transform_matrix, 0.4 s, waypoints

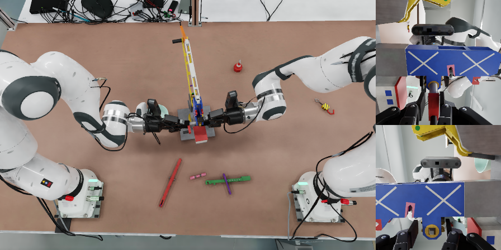R 244 -18 192, -20 98 0, -1 0 -100, 45. L 234 41 187, -5 -99 9, 4 9 100, 25. Camera -124 9 1060, 38 3 -93, 2 -100 -3
right matrix: 0.979 -0.007 -0.203 0.244 0.203 -0.004 0.979 -0.018 -0.007 -1.000 -0.002 0.192; gripper: 0.045
left matrix: 0.998 0.039 -0.054 0.234 -0.057 0.085 -0.995 0.041 -0.035 0.996 0.087 0.187; gripper: 0.025

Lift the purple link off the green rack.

right matrix: 0.913 0.305 -0.271 0.273 0.303 -0.061 0.951 -0.101 0.274 -0.950 -0.148 0.204; gripper: 0.046
left matrix: 0.983 0.004 -0.186 0.212 -0.186 0.069 -0.980 0.144 0.009 0.998 0.068 0.230; gripper: 0.026
